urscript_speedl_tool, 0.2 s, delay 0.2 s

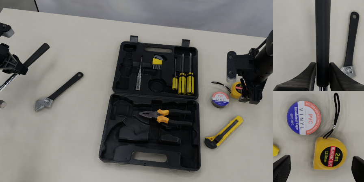R 316 645 421, -3 99 14, 18 -13 98, 79. L -345 619 468, 38 90 20, 82 -23 -52, 17. Camera 715, 0 85 53, 100 0 0

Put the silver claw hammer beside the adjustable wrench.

speedl(in_tool([-0.009, 0.016, 0.003, 0.03, -0.04, -0.04]), a=5) # right
rq_move(50) # right
speedl(in_tool([-0.013, -0.013, 0.043, -0.01, 0.00, -0.02]), a=5) # left
rq_move(255) # left
